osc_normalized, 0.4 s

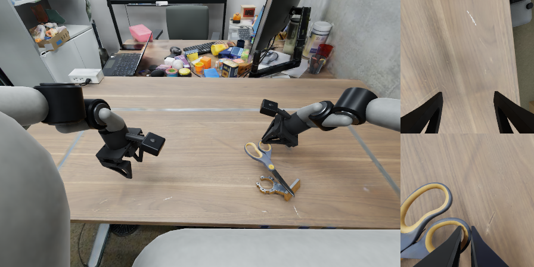R 486 -143 73, 18 54 -82, 95 -30 1, 10. L 359 237 105, -10 -14 -98, -97 24 7, 53. Base. Camera 62 60 535, 70 0 -72, 1 -100 0

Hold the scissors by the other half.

[-0.040, 0.318, -0.019, 0.019, 0.017, 0.187, 1.00, -0.014, -0.017, -0.020, -0.184, 0.035, -0.108, 0.03, 0.000, 0.000, 0.000]
